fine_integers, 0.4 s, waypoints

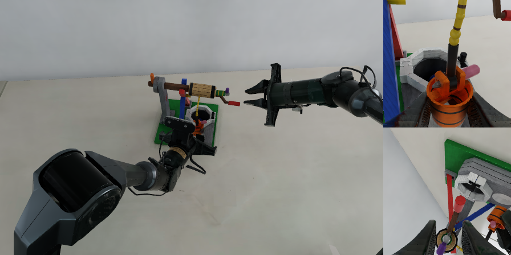R 459 -161 173, 46 65 -61, -87 19 -45, 27. L 413 -9 86, 82 -42 -40, -42 -90 9, 36. Camera -2 27 714, 56 -3 -83, -5 -100 0
45907,-16146,17305,-15746,15829,1901,2662,41330,-931,8600,23514,-4499,15088,3632

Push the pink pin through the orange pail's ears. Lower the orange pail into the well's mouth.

47126,-16442,17653,-15793,15660,1252,2726,45279,-1744,9021,24983,-1655,18345,2394
